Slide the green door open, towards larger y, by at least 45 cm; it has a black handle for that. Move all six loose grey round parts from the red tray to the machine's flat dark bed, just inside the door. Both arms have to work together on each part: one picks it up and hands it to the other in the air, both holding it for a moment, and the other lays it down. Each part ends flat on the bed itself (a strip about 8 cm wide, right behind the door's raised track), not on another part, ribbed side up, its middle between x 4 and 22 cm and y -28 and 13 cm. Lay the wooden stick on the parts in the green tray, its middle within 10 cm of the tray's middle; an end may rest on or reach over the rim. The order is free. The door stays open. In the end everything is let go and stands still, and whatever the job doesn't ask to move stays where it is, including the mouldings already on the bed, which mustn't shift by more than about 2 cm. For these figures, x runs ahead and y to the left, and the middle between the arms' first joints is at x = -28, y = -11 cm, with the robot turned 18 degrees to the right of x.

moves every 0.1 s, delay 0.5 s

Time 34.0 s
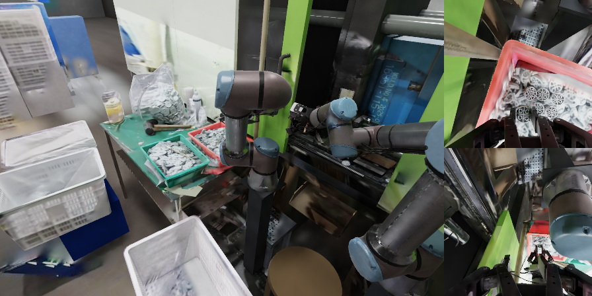C534 R580632484472563573415519451049 L521682547494599515448510415029

hold
L501499499500499500490
L504496496499495497490
L509490491498490494490
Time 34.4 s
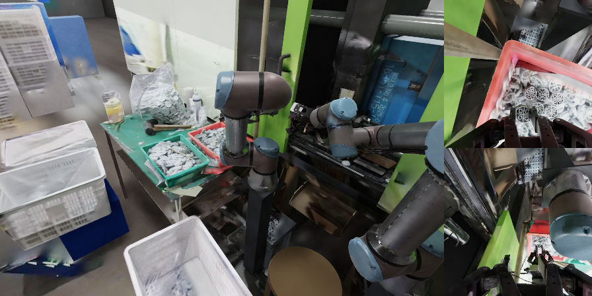C534 R580632484472563573415519451049 L521681547493599515448510415029

L514483485496483490490
L520475477494476486490
L526467469491469483490
L531459460489463480490
L535452452486458478490
L539445445484454477490
L541440438481452477490
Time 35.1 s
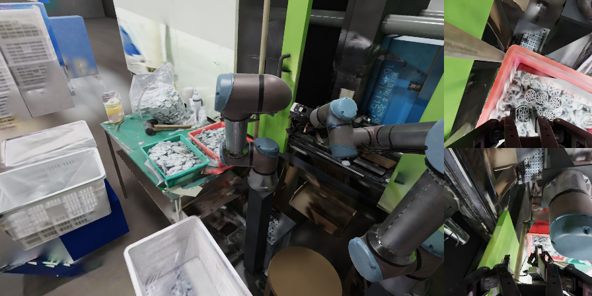C534 R580632484472563573415519451049 L522679545496599514454510412029

L543436433479451477490
L544434430477451478490
L544434429476453479490
L542437431476455481490
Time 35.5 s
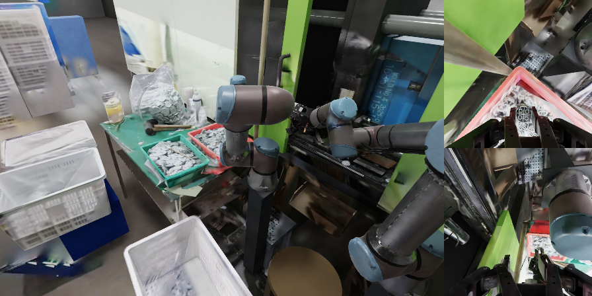C534 R580632484472563573415519451049 L529670536509599506483507402029

L539442435477459483490
L535449442479465486490
L529458451482471488490
L522469464487479491490
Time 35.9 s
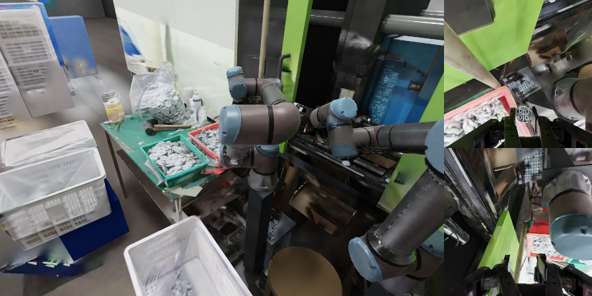C534 R580632484472563573415519451049 L538658523525597498518493402029

L514480477492487494490
L508488487495492497490
L505494493498496498490
L502497497
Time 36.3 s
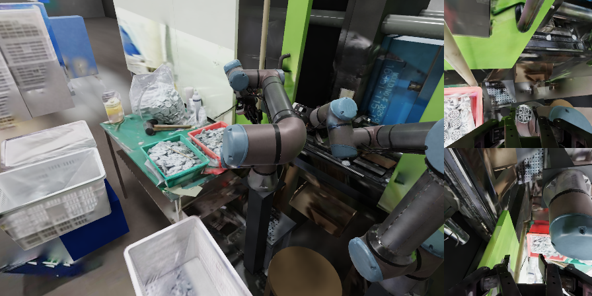C534 R580632484472563573415519451049 L548642506543590491551468420029

L502499498
L501499499
hold
hold
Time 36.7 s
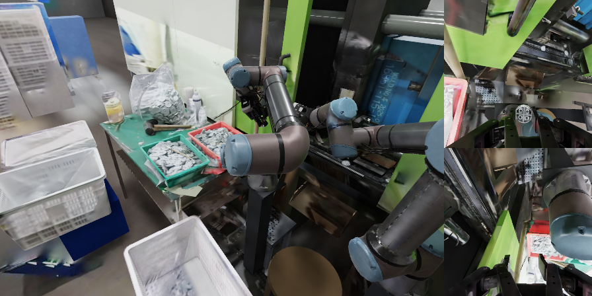C534 R580632484472563573415519451049 L552636499549587490559459431029

hold
R486502508500494498500
R456505523500482493500
R424511536500469488500
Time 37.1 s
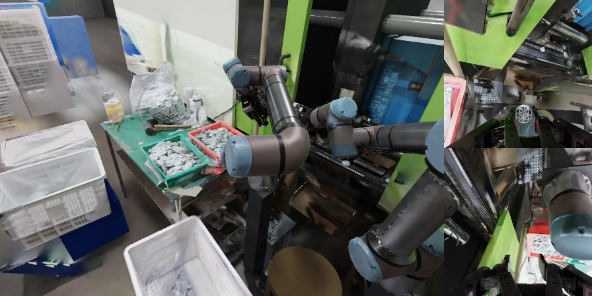C534 R580632484472563573415519451049 L553635498550586490560458432029

R416514538500466487500
R431513530500473490500
R454510519500482494500
R474507510500490497500
R487504505500495498500
R494502502
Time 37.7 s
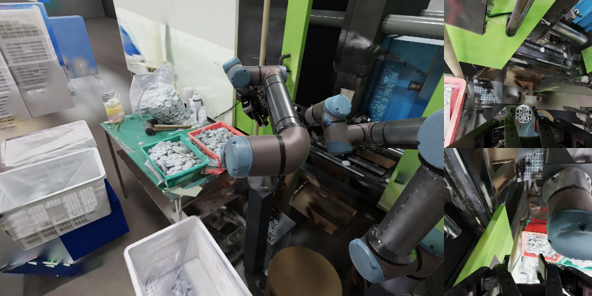C534 R572632488467564569422523441049 L553635498550586490560458432029

R497501501
hold
hold
hold
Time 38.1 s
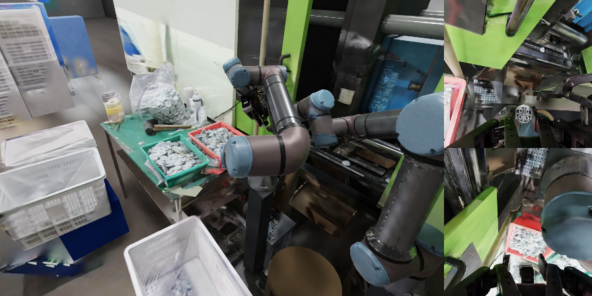C534 R559635494459567562436527429049 L553635498550586490560458432029

hold
hold
R497501502
R494501505
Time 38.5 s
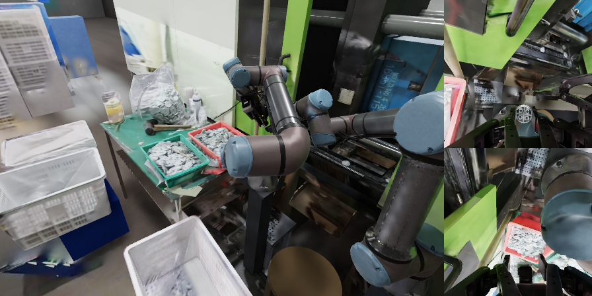C534 R557635495459567562437528427049 L553635498550586490560458432029

R490502508500500500494
R487502511500500500494
R486501512500500500490
R486501513500500500490
R489501510500500501495
R490501509
R492501507
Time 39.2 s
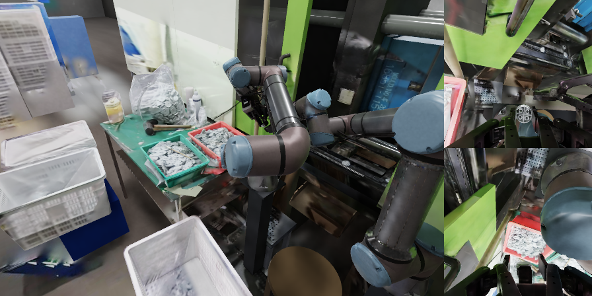C534 R556636496459567561437528427049 L553635498550586490560458432029

R493501506
R494500505
R496500503
R498500502
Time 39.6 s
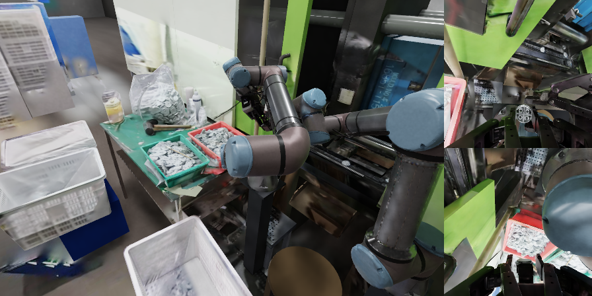C534 R553636498459567561437528427040 L553635498550586490560458432029

R499500501501500500478
R499500501501500500478
R499500501501500500478
hold
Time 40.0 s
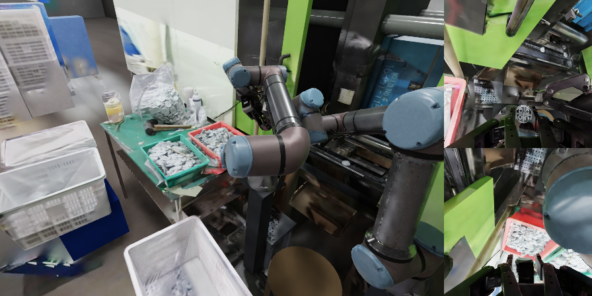C534 R551636500458567561437527427039 L553635498550586490560458432029

R500501500500500500489
R500501500500500500489
R500501500499500500489
hold
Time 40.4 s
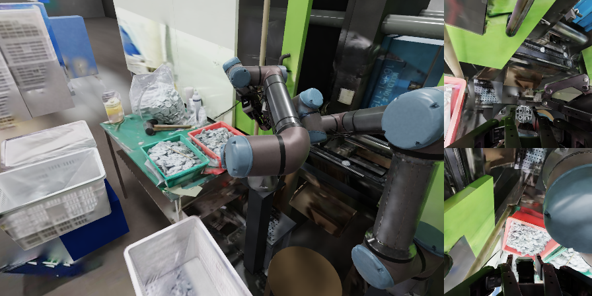C534 R551636500458567562437528427034 L553635498550586490560458432029

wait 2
L500500500499500500514
L500500500499500500509
L500500500499500500509
L500500500500500500509
L499497500
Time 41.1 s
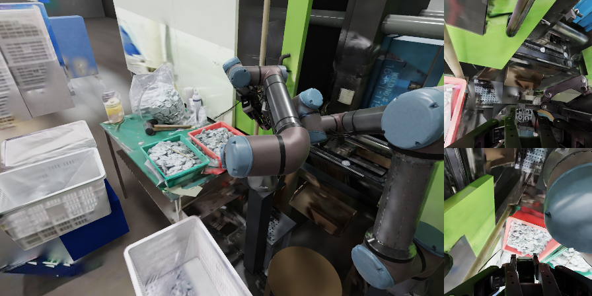C534 R551636500458567562437528428029 L553635498550586491560458432029

L497495500
L496493501
L495492501
L495493501
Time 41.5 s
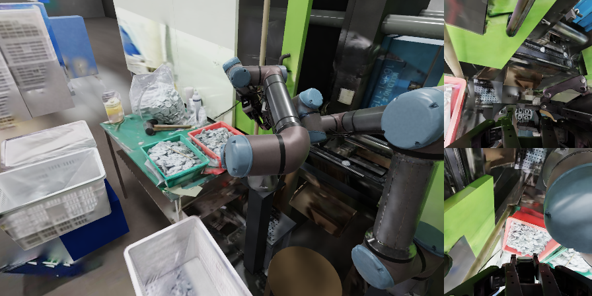C534 R551636500458567562437528427029 L553635498550586490560457432037

L494493502
L495494502
L495495502
L495496502
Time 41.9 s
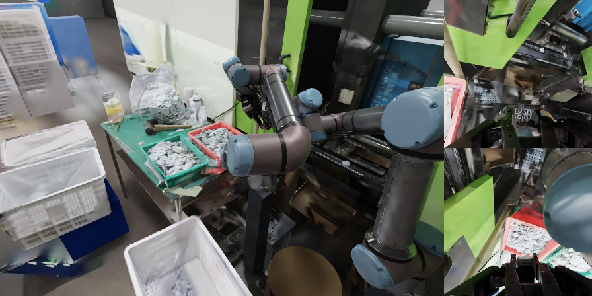C534 R551637500458567561437527427029 L553634498550586490560458432037

L495496501
L496497501
R501495498 L493495503
R502492497 L491492504
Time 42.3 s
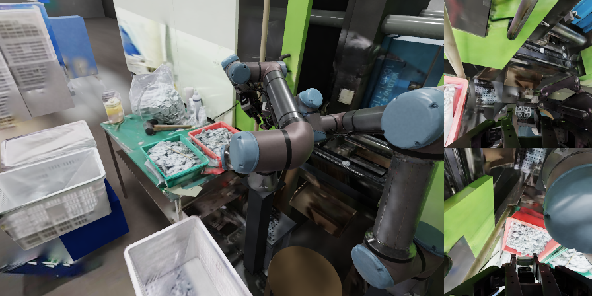C534 R551637500458567561437527427029 L551632499550586490560458432037

R502492497 L492493504
R501494497 L494495503
R501496498 L496497502
R500498499 L498499501
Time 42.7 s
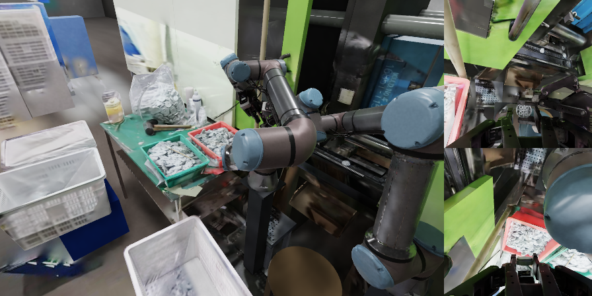C534 R551637500458567561437527427029 L550631499550586490560458432037

hold
hold
hold
hold
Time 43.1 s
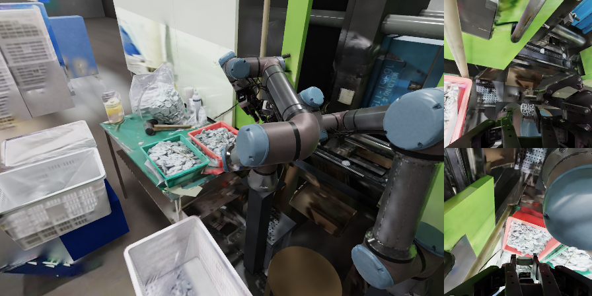C534 R551635500458567561437527427029 L549630500550586490560458432037

R503502502500501500490
R513508508498506501490
R528517517494514502490
R546528528491524504490
R566540536487533505490
R584550542484542507490
R600556544483549508490
R612561543483554509490
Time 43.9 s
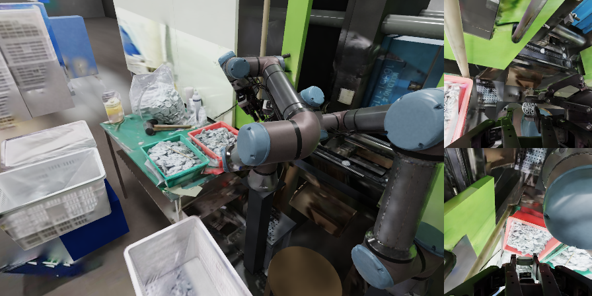C534 R552635500459567562436527428029 L548630500550586490560458432037

R589547532488543507490
R595548528489546507490
R600549524490548507490
R609551520491552507490
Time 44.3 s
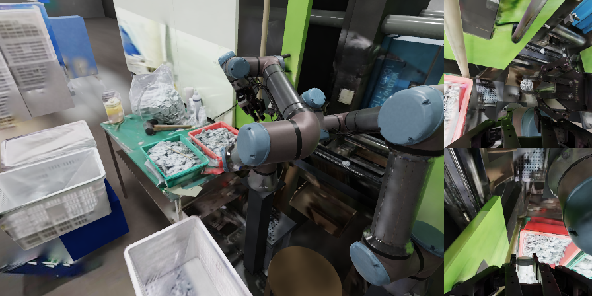C534 R563641507469571563422519440029 L548630500550586490560458432037

R613551516492553506490
R609548510494551505490
R598543505496546504490
R582535502497539503490
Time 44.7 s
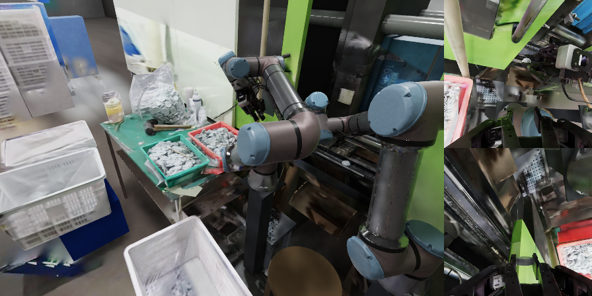C534 R590655517492578562403507479029 L548630500550586490560458432037

R561526500498529502490
R540518499499519501490
R523511499499511501490
R512507499500506501490
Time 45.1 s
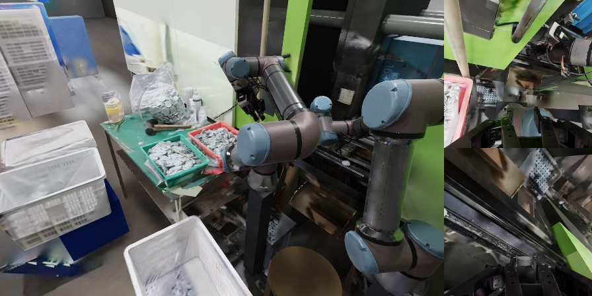C534 R616666521513582555402502521029 L548630500550586490560458432037

R506504499
R503503500
R502503499
R501503499
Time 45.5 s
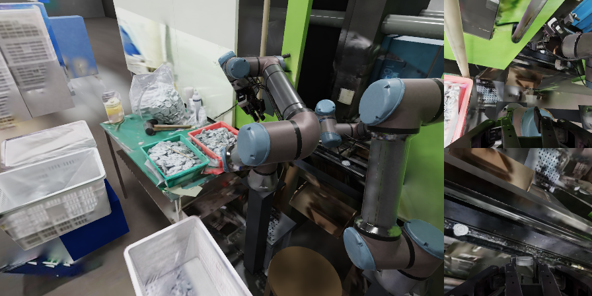C534 R632673521525584549411500546029 L548630500550586490560458432037

R501502499
hold
hold
hold
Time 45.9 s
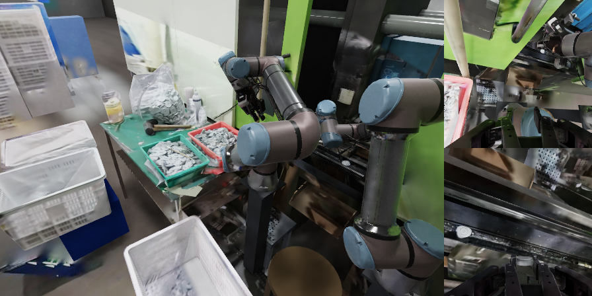C534 R634674521527584548413500549029 L548630500550586490560458432037

hold
L499501502
L497505508501500500500
L494511517503500501500
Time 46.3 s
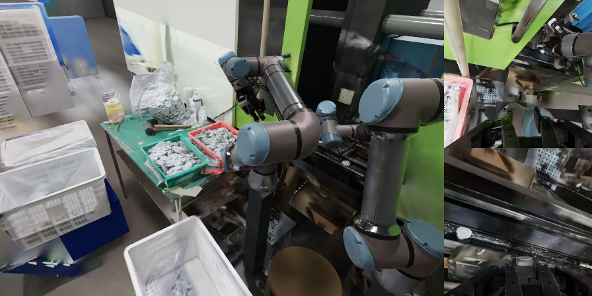C534 R634674521527584548413499550029 L548630500550586490560458432037

L491519528505500501500
L487527538507499501500
L482536547509499502500
L478544553511499502500
L474550557513499503500
L471556558515499504500
L468561557516499504500
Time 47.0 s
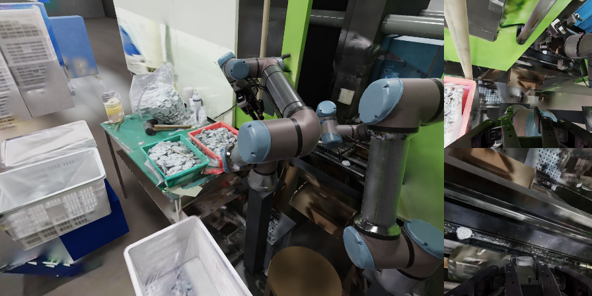C534 R634674521527584548413500549029 L548631503550586492560459431037

L467564553516499505500
L465566548517498505500
L465566541517498506500
L466564533516498507500
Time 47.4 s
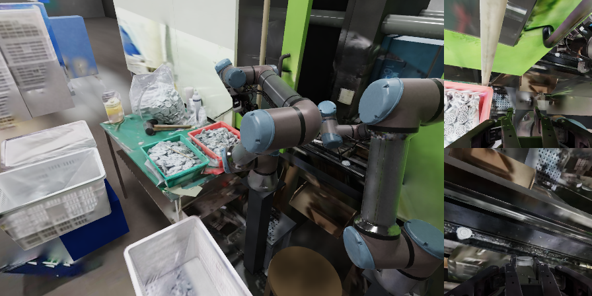C534 R634675521527584547413500549029 L542641516548588500561467428037

L468561526516498507500
L471556518515499507500
L474551512514499507500
L477545507513499507500
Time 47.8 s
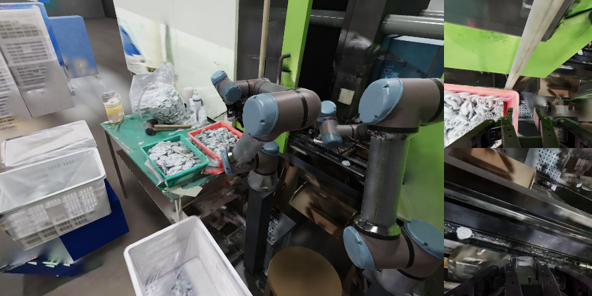C534 R634674521527584547413500549029 L535656530545588513563479425037

L480539503511499506500
L484532500509499506500
L487525498507499505500
L491517498505499504500
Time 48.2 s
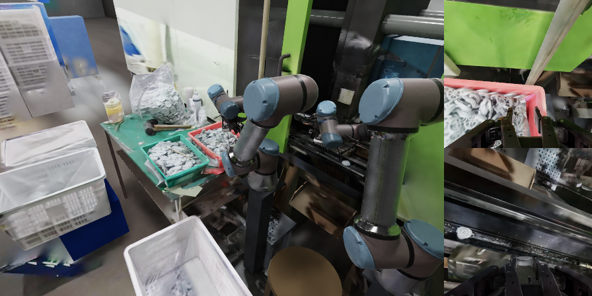C534 R634674521527584548413500549029 L527671537540588526565493424037

L494511498503499502500
L497506499
L498503499
L499502499
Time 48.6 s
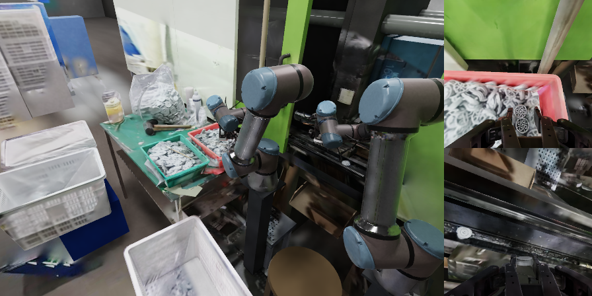C534 R634674521527584548413500549029 L522681538535587535566503425037

hold
hold
hold
hold
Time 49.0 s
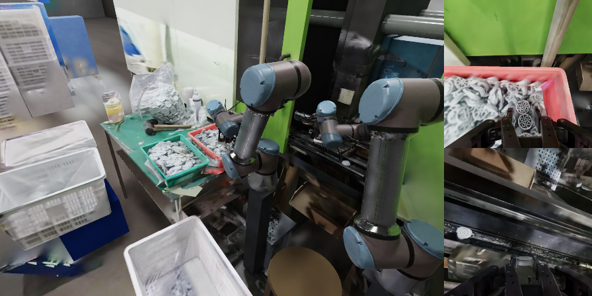C534 R634674521527584548413500549029 L520684538533587538566507425037

hold
R497502505 L502504502499496499500
R494504509 L504509504498492497500
R491506513 L505514505498489496500
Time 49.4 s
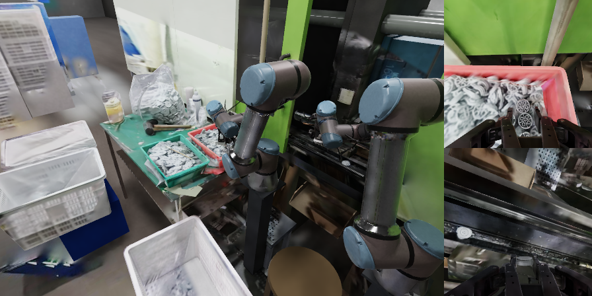C534 R634674521527584548413500549029 L520685538533587538566508425037

R490509516 L506518506497488495500
R489510517 L506518507498490496500
R489510518 L506518507499493497500
R488510518 L505515506499496499500
R488510518 L505513505
R488510518 L504510505
R488510518 L504509504
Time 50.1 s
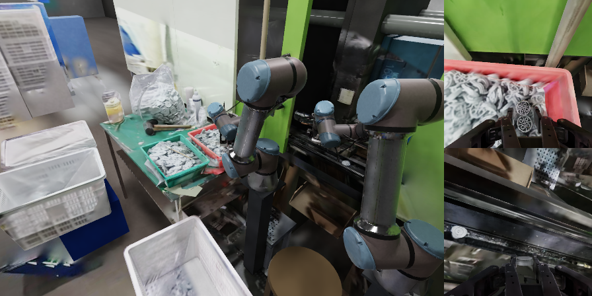C534 R632675524526584548413499549029 L521687539532586539572504431037

R488510518 L503507504
R488510518 L502506503
R488511518 L501504502
R488511518 L501503501
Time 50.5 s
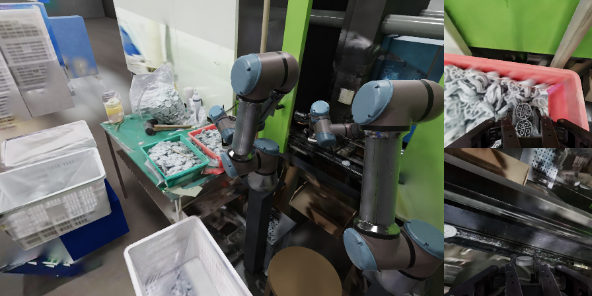C534 R629677528526584548413499549029 L523691540532586540575502434037

R489511517 L500502501500500500481
R489511517 L500501501500500500481
R489511517 L500501501500500500481
R489511518
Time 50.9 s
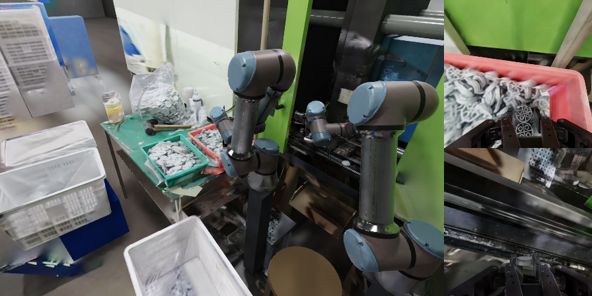C534 R627679532526584548413499549029 L523693541532586540575502434037

R490512518 L500500500500500500490
R500500500 L500500500500500500490
R500500500 L500500500500500500490
R502498497
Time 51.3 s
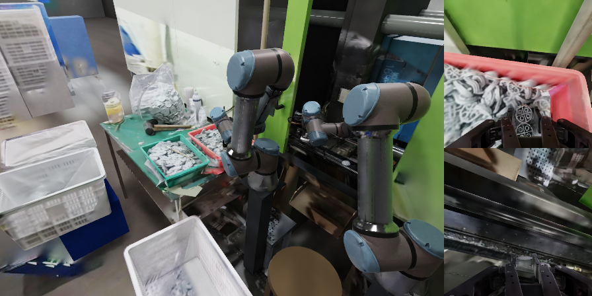C534 R624681537526584548413499549029 L524694541532586540575502434033

R502498498
R501499499
R501504503
R501509507
